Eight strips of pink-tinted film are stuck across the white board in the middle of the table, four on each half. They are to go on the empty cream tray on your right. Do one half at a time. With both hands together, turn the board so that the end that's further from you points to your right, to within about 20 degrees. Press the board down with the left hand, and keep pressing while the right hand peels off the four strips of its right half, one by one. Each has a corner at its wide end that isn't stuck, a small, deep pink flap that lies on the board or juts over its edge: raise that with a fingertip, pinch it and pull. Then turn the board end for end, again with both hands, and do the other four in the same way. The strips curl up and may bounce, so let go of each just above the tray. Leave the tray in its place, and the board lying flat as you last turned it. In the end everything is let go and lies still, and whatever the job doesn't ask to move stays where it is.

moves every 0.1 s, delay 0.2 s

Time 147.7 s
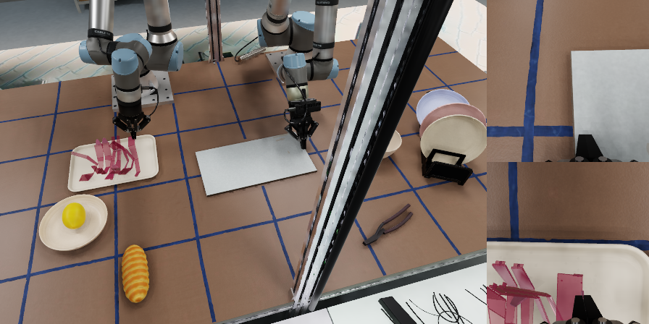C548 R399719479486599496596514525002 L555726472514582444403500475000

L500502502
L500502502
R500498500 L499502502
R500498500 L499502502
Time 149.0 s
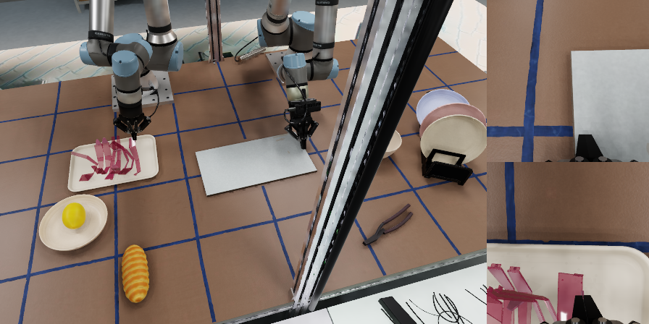C548 R399719479486599496596514525002 L555726472514582444403500475000

R500497500500501500534 L500480502501500500540
R500495500500500500534 L500472500500500500540
R500488500500500500520 L500470499499500499540
R500481500500500500505 L500471498499500499540
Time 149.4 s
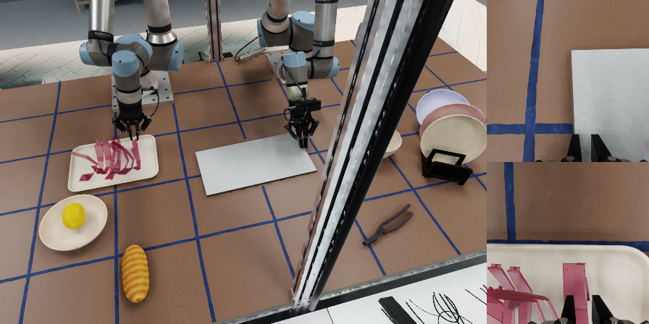C548 R399719479486599497596514524031 L554724473514583445403500475026

R502459501 L501461499499500499540
R504440502 L502452501499500500540
R518418505 L508438506499500500540
R532403509 L514428512499500500527
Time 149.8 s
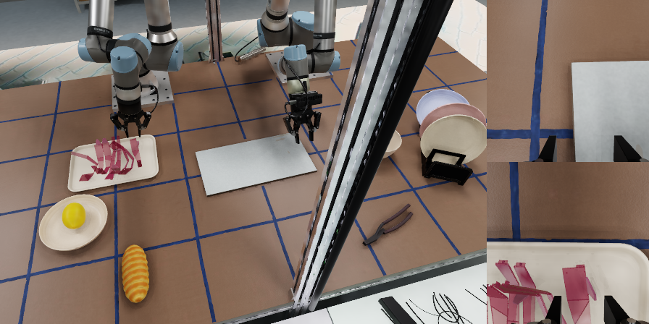C548 R399714479486599496596514524036 L555717473514582445403500475055

R546405513 L520427517499500500513
R556411517 L524430521499500500508
R552430516 L522444519
R544448514 L519457517
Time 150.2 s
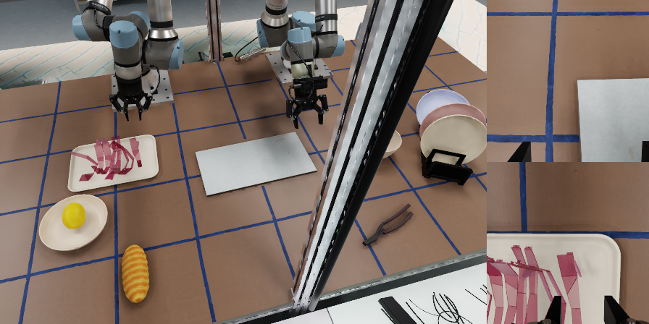C548 R406694480486599496596514524036 L557702475514582445403500475087

R530467510 L513472512
R518480507 L508483508
R509490504 L504490504
R504495502 L502494502
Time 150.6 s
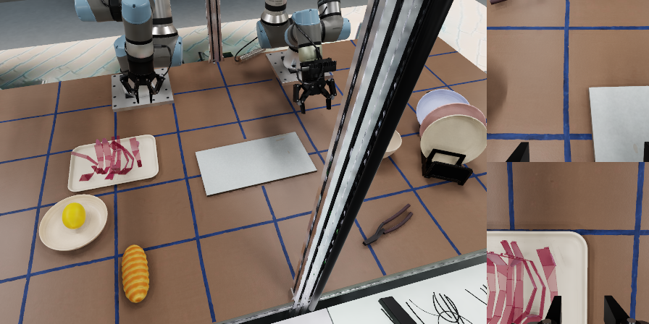C548 R417680483486599496596514524036 L562691479514582444403500475088

R502498501 L501496501
L501497500
L501498500
hold
